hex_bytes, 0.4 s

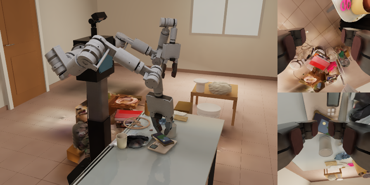R 151 794 1463, 13 95 27, -82 -5 57, 37. L 249 646 2169, -8 100 0, -88 -7 -47, 102. Camera 895, 0 34 94, 100 0 0

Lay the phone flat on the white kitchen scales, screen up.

79D7D68477BD8B451E000800800800800800800000
